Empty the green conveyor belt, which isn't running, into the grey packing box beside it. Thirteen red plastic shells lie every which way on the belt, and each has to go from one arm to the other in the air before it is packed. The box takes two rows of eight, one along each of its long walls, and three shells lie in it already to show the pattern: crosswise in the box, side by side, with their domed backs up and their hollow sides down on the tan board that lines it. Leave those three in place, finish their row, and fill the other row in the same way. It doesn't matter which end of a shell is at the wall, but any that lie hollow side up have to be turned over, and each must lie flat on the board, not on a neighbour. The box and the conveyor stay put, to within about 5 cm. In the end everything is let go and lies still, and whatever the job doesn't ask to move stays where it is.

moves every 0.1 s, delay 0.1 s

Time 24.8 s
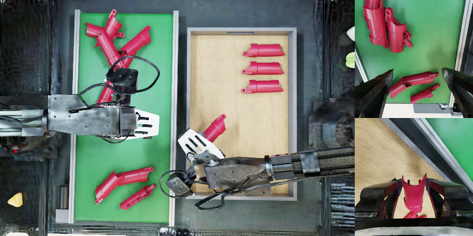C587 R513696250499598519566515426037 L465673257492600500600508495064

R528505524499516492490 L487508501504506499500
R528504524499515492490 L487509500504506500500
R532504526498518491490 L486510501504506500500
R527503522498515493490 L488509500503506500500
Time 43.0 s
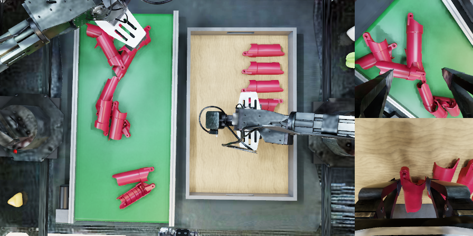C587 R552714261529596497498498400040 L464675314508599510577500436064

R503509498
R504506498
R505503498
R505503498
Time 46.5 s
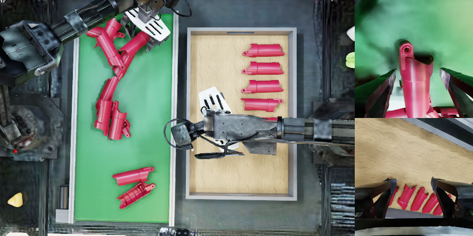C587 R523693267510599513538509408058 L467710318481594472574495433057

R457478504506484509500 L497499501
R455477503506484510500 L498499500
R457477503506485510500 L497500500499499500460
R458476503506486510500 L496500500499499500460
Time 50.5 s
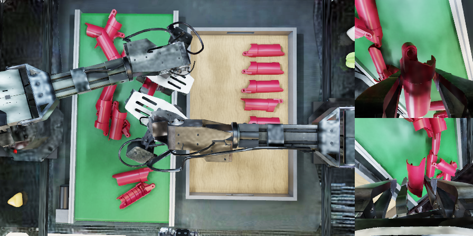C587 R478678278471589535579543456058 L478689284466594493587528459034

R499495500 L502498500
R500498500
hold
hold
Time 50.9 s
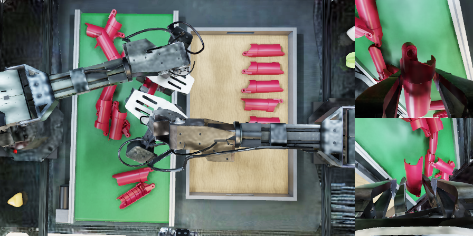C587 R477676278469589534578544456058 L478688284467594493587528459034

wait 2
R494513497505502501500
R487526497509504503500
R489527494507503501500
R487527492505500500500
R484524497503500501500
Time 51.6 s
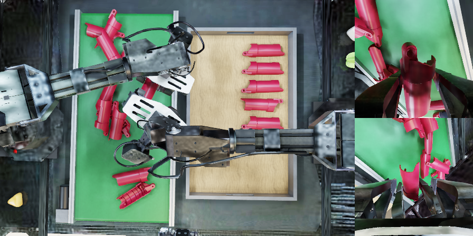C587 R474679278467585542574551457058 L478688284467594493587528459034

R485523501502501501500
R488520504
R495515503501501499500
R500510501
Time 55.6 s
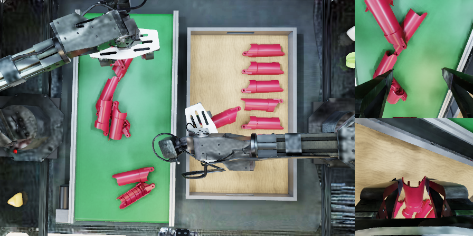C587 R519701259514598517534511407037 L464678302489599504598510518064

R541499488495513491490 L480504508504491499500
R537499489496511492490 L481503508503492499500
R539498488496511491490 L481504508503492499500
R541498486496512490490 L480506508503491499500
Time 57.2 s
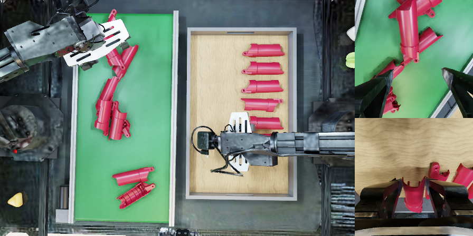C587 R549711247540592497498498400037 L452679305500599513589494545064

R510512499500500496490 L489506505500497502500
R509509499499499496490 L490505505
R508509500 L489506505500498502500
R507510499499499498490 L489506504501497502500
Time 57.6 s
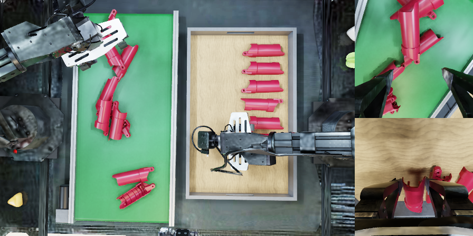C587 R550714247540592497498498400037 L451679306501599514588493546064

R507510499 L489506505501497502500
R508507500 L490506504
R509504500 L491506504
R508503499 L492506504
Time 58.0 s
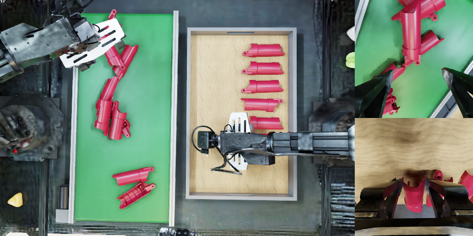C587 R550716247539592497498498400037 L450680306501599515587492548064

R509503499500500497490 L492505505
R508503500500500497490 L492505504
R506502499 L494504503
R504501500 L496503502
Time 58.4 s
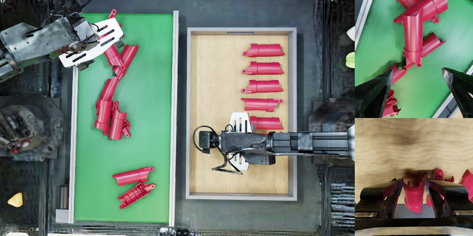C587 R551716247540591497498498400037 L449680306500599515587492549064

R503501500 L498502501
L499502500
hold
hold
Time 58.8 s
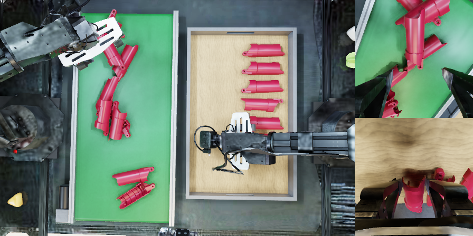C587 R552717247541591497498498400037 L448681307499599515587493549064

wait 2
R499499500500500500514 L497514506498502497492
R500500500500500500507 L493526513497503495492
R500499500500500500505 L493529515497502494495
R498498500 L494532514498500495500
R499498500 L498535512499500495500
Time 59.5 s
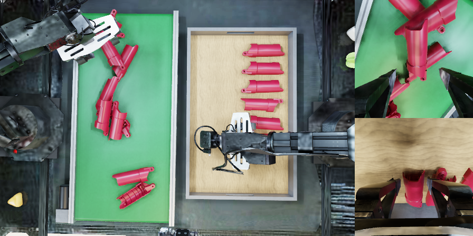C587 R552716247541591497498498400044 L445689311504599512588491547057

R498497500 L499530508500500496500
R493483500500500503500 L501524505
R488469500499500505500 L503521503
R487471500499500505500 L503514502
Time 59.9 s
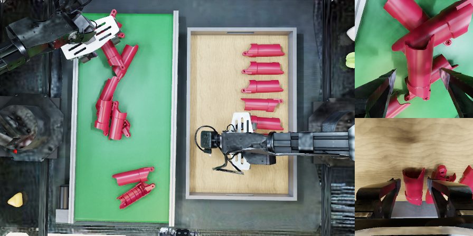C587 R552714247542591497498498400044 L445699314507599511588489546057

R485468501500496506515 L502510500
R483464503500493506515 L501508500
R483463503500492506510 L501507500
R476470504500488507500 L502502501
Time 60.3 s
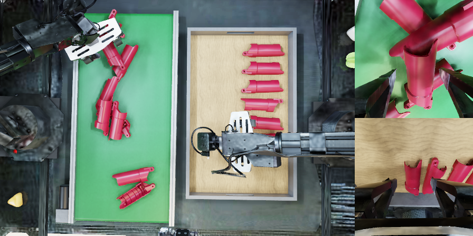C587 R548705248539592498503497400057 L445703314507599511588488546057

R470477505501483508500 L501498500501500498500
R464482505501480509500 L501497501
R463486504502480508500 L502497500
R462487504502480508500 L502496500
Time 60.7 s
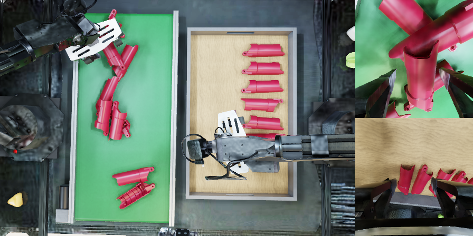C587 R539698251532595506523498403058 L445703314507599512588488546057

R462487503502481509500 L501496500
R462486503503481509500 L501497500
R463486503503481508500 L501497499
R463485502503481508500 L502497500500500499460
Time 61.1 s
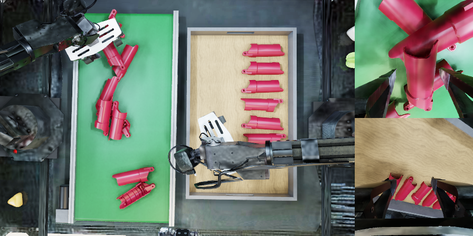C587 R528695254523596514546502411058 L445703314508599512588487546057

R463485501504482508500 L502498500500500499460
R464483500504482508500 L500499500500500500460
R464483500504482508500 L500499501500500500465
R465482500504482508500 L500499501500500500465
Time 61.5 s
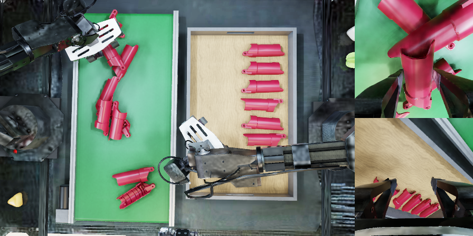C587 R516692255513597522565509424058 L445703314509599512588487546036

R466482499505483507500 L500500501500500500465
R468481499505484507500 L504485502501500498490
R470482498505485507500 L507470505502500497490
R476484498503489506500 L508470505503500497490
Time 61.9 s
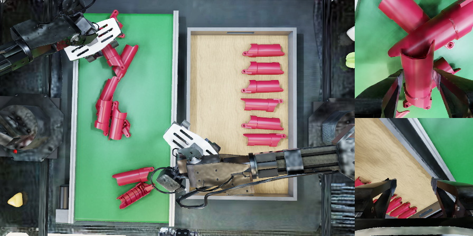C587 R506688256503596528578516440058 L445700314509599512588486546036

R478484498503491505500 L517473497500504501490
R478483498503490505500 L525475488496508505490
R479484497504490505500 L529478483495510506490
R480484497504490505500 L533484478494511506490
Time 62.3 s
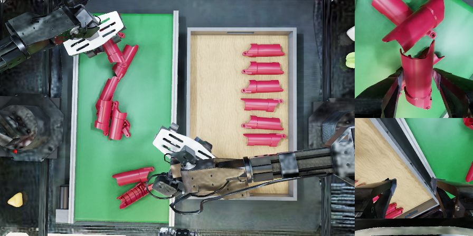C587 R499685256496595532585520451058 L450691313508599510590489543036

R480484497504490505500 L535489476494512507490
R480483497504490505500 L537492473494513508490
R481484497504491505500 L537493470495514508490
R482485497504491504500 L535494469495513508490
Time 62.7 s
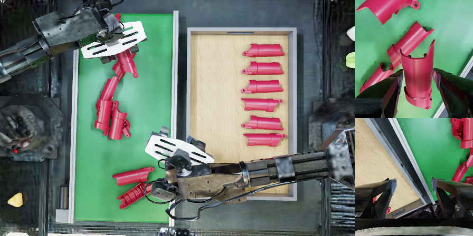C587 R493682256491593536590523463058 L461687305500600503595500531036

R482485497504491504500 L533495467495513509490
R486487497502494504500 L523496478497509506490
R487486497502494504500 L521496475497509506490
R486485498503493505500 L522496471497510507490
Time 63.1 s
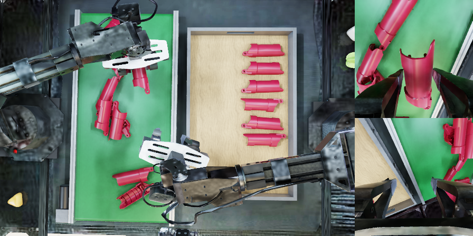C587 R489680256487591538593525472058 L471686296490600498598510518036

R484484499504492505500 L525496464496512508490
R484486502503492505500 L524497459496513509490
R486487505502494504500 L519497461496512509490
R489488506502496504500 L514499466497510509490
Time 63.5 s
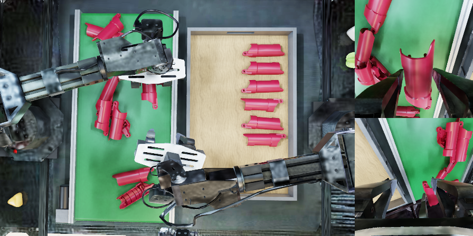C587 R485678257482590540595527482058 L478686285480598496598520505036

R490489507502497504500 L512498472498508507490
R492490511501499504500 L510498478499506505490
R494492513500500504500 L508497481499505504490
R496494513500501503500 L507497484499504503490
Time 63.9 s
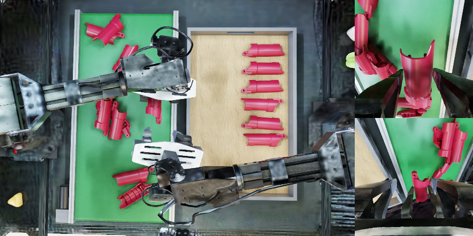C587 R483678258479589541595529486058 L481687276471596495596529496036

R497494511 L506497486499504502490
R499494508 L505497487500504501490
R499495508 L505497487500503501490
R499495509 L505497487500503502490
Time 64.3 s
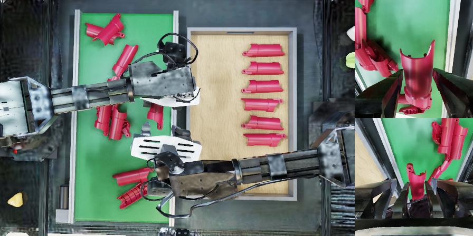C587 R482678261479589541595529486058 L482686273468595495595531492036

R499495509 L505497487500503502490
R499493507 L504497490
R499492504 L503498492
R498491503500500503500 L502498495
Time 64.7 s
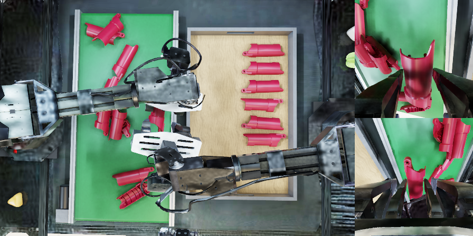C587 R482679263479589541595529486058 L483686271466594496594533489036

R499491503 L502497496
R499491503 L502497495
R500492502 L502498495
R500495500 L502498496
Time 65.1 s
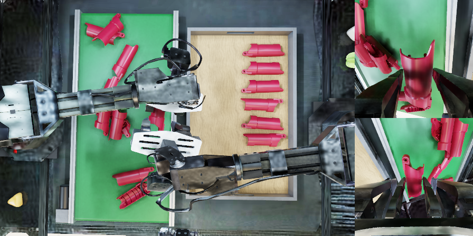C587 R482678264478588541594530486058 L483686270466594496594533489036

R500497499 L501499498
hold
hold
hold
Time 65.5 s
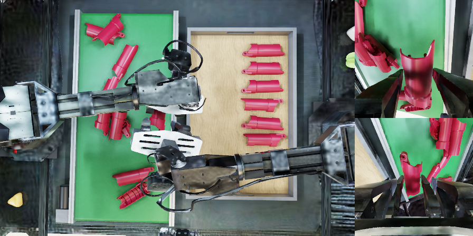C587 R482677264477588541594531486058 L484686269466594496594533489036

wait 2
R497509498501498505500
R494518496503496509500
R492527498502497508500
R491531501501498504500
R491525501
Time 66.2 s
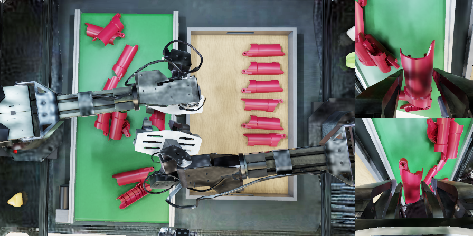C587 R480682264469585542592539490058 L484686269466594496594533489036

R493523501
R496513501
R499506501
R499504502
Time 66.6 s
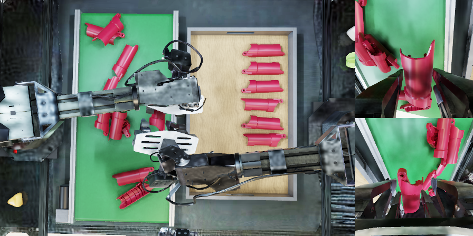C587 R478686264467585542591540491058 L484686269466594496594533489036

R498503500
R498503501
R497503500
R497502500
R497503500
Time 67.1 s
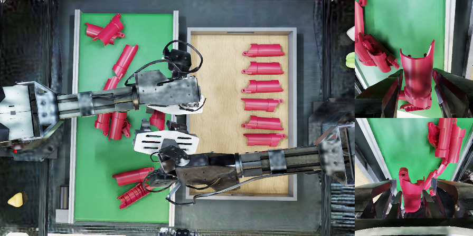C587 R479686264468585542592539491058 L484686269466594496594533489036

R498503500500501501460
R499503501500501501460
R499502500500500501460
R498501501500500501460
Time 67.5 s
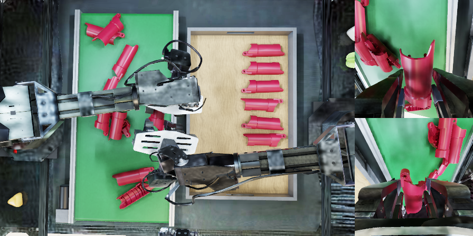C587 R479687264468585542592539490040 L483686269465594496593534489036

R498501500500500501460
R498501500500500501460 L502501499
L502500500500500499529
R498501500 L501501500500500499529
R494502493500499502490 L505492505500499499525
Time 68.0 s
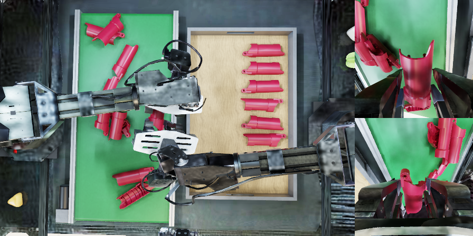C587 R478687264468585542591540490040 L484686269466594496594533489048

R493504487 L505483511500499501506
R500509484498502500490 L503477520499501499500
R509515482496505498490 L498475532499502496500
R511513486496504498490 L496481530499501496500
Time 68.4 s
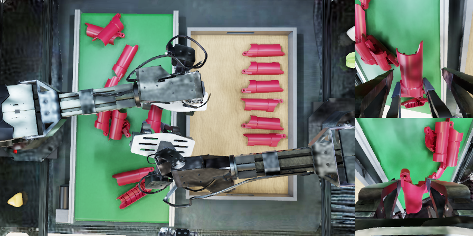C587 R476689262467585542590541488040 L486681272468595496594531487064

R518510489495506497490 L489488532499502495500
R523505490493509498490 L482494533499505494500
R520500491494508499490 L482497528499504496500
R522497489493509499490 L480500530499504495500
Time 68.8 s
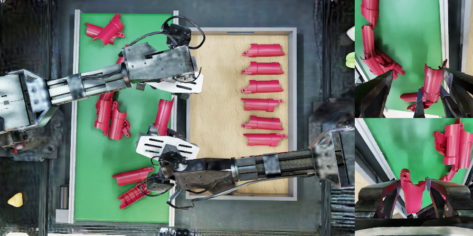C587 R481693259472588539589539477040 L484678282474596495595525483064

R526500489492511498490 L478500533499505494500
R530502488491513498490 L475500537501506493500
R532503486491514498490 L473500537501506493500
R533503486492514497490 L472501534501506493500
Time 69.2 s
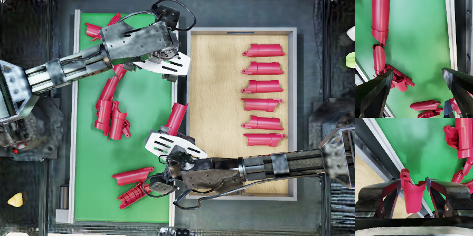C587 R489695257478591535584535460040 L477679293481598496595518476064

R534502485492515496490 L472502532502506493500
R534502486492515496490 L472502529502506494500
R535502485491515496490 L472503526502506495500
R536502485492515496490 L472503525503506495500
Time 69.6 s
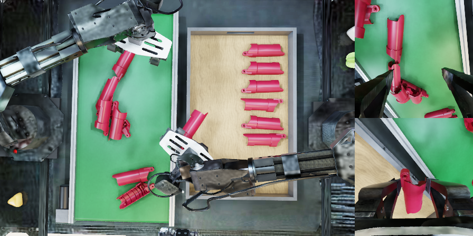C587 R500697253487595529575528441040 L469679303489599498594510469064

R536502485492516495490 L472503523503505496500
R538503485493516494490 L474503520503505496500
R539503485493516494490 L476503519503506496500
R539502485493517494490 L478504517503506497500
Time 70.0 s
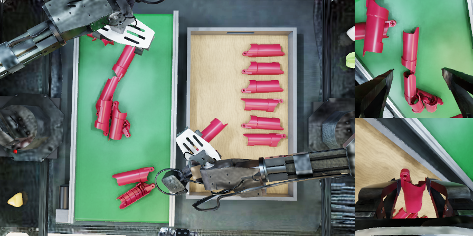C587 R511699249497597522562519424040 L462680310495600502593505462064

R539502484493517494490 L478504517504505497500
R540502484494517493490 L478504514503505497500
R541502484494516492490 L479504514504505497500
R542502484495517492490 L479504512503504498500
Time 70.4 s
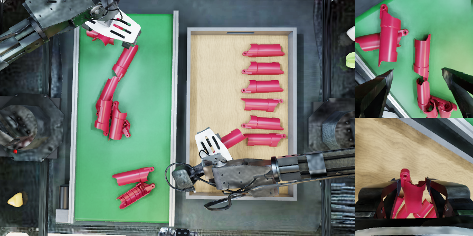C587 R524700244507599514543510410040 L456681315500600506590503456064

R542501484495518491490 L480505511503504499500
R543501484495517491490 L480504509502503499500
R544501484495517490490 L482504508502503499500
R543503485496517490490 L484504507502502500500
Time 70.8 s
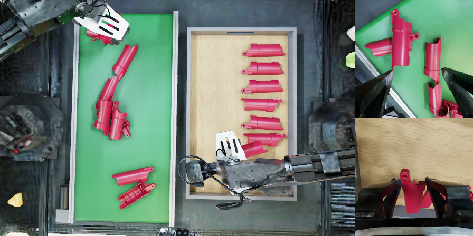C587 R536700239517598506521502402040 L450681318503599510588502453064

R542505485497517490490 L486504505502502500500
R534518489498512491490 L488504504
R524526492499508492490 L489504503501502501500
R518529494499504493490 L491503502
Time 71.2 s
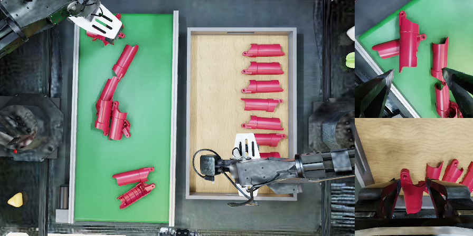C587 R547702235525597499502498400040 L447682320505599512587502451064

R515528496499502494490 L492503502
R513524497499500496490 L493503502
R511520498500499497490 L493503502500501500500
R510517498500499497490 L493503501
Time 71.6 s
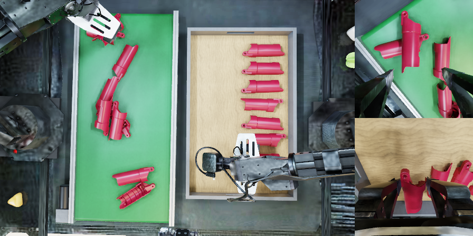C587 R549710234527596497498497400040 L446682320505599512587502450064

R510515499500499497490 L493503501
R511514499500499496490 L494504501
R512513499500499496490 L494503500
R512512499500499496490 L494503501
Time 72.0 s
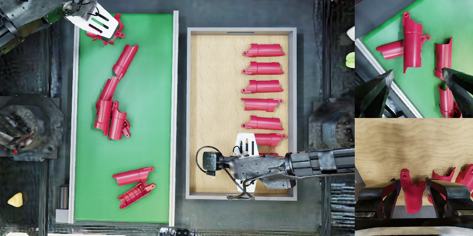C587 R550714234527596497498497400040 L446682321505599513587502450064

R512511499500499496490 L494503500500501501500
R511508499500499497490 L495503501
R510506499500499497490 L495503500
R510504499500499497490 L496502501
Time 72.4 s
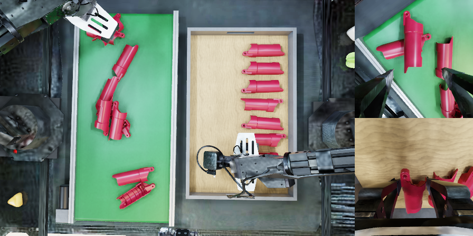C587 R551716234527596497498497400040 L445683321505599513586502449064

R509504499500499497490 L497501501
R510504499500499497490
R509503499500499497490
R507502499
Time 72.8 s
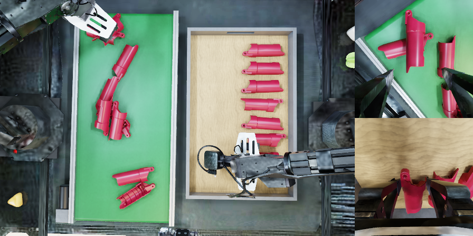C587 R552717234528596497498498400040 L444683321505599513586502449064

R505501498
R503501499
hold
hold
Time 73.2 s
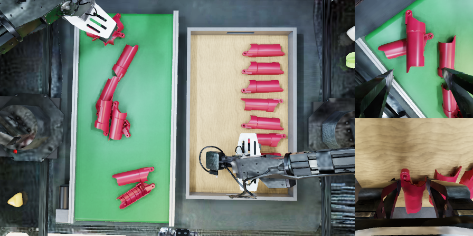C587 R553717234529596497498498400040 L444683321505599513586503449064

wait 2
R500500500500500500514 L507501511493499502496
R500500500500500500507 L515500522487498504500
R500499500500500500505 L518502529482497505500
R500497500 L517503530479498505500
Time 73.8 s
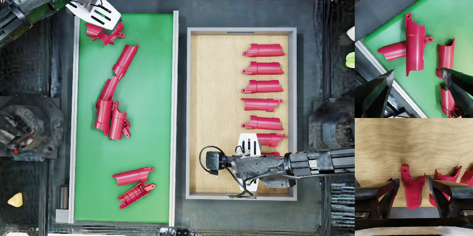C587 R553717234530595497498498400048 L446683325501600503587501450061

R497494500500500501500 L514508528478499504500
R493490498499500503500 L512509526478500502500
R491487499499500504500 L509517521480501501500
R489485498499500504500 L507523516481501500500
